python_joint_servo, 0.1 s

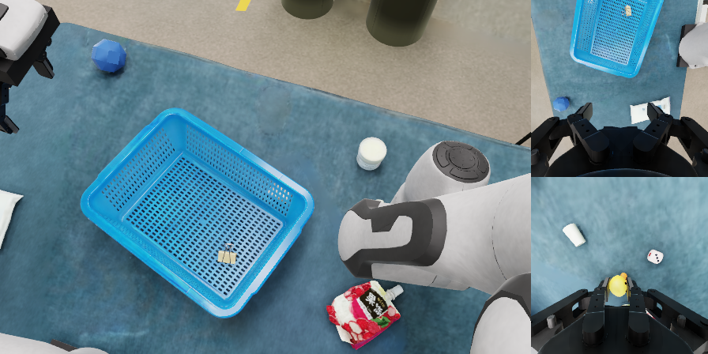R joints -1 13 11 -153 -1 161 -14, 388 -168 32, -8 2 -100, -33 -94 0, 25. L joints 8 -38 12 -148 8 112 60, 331 384 337, 1 2 -100, -100 2 -1, 85. Camera 80 -39 892, 40 14 -91, 32 -95 0
right.servo_j([-0.016, 0.221, 0.195, -2.665, -0.018, 2.809, -0.253])
right.gripper.move(0.025)
left.servo_j([0.143, -0.656, 0.205, -2.587, 0.148, 1.954, 1.052])
left.gripper.move(0.085)

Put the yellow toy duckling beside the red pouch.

right.servo_j([-0.019, 0.221, 0.194, -2.669, -0.018, 2.825, -0.255])
right.gripper.move(0.000)
